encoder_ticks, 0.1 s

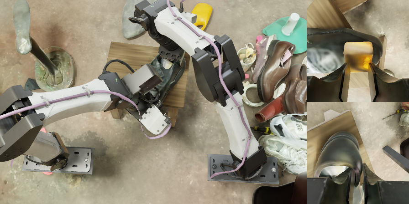R joints 38 134 111 -79 24 64, 330 -77 330, 10 -45 -89, -42 -83 38, 13. L joints -55 86 48 -33 9 75, 183 35 343, 7 -36 -93, -74 61 -29, 30. Camera -115 -15 1292, 30 2 -95, 5 -100 0
2478,3575,3308,1149,2327,2774,13,1424,3023,2596,1676,2146,2900,30

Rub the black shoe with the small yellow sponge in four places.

2477,3577,3305,1150,2328,2775,0,1423,3025,2594,1682,2134,2899,18
